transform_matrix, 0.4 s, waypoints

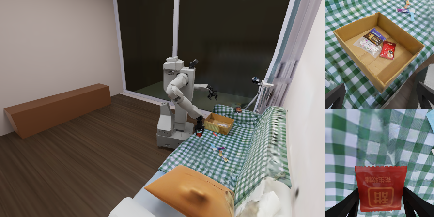R 295 -497 158, 8 -3 -100, 99 -10 8, 55. L 427 193 323, 34 -75 -57, -88 -46 9, 89. Base. Camera 312 -1976 1154, -26 86 -43, 96 29 0
right matrix: 0.101 0.992 0.076 0.295 0.995 -0.098 -0.033 -0.497 -0.025 0.079 -0.997 0.158; gripper: 0.055
left matrix: 0.334 -0.880 0.337 0.427 -0.469 -0.465 -0.751 0.193 0.818 0.093 -0.568 0.323; gripper: 0.089
base: 0.000 0.000 0.000

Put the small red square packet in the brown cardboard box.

right matrix: 0.135 0.959 0.248 0.342 0.990 -0.122 -0.065 -0.370 -0.032 0.254 -0.967 0.200; gripper: 0.049
left matrix: 0.334 -0.880 0.336 0.427 -0.467 -0.465 -0.752 0.193 0.818 0.094 -0.567 0.323
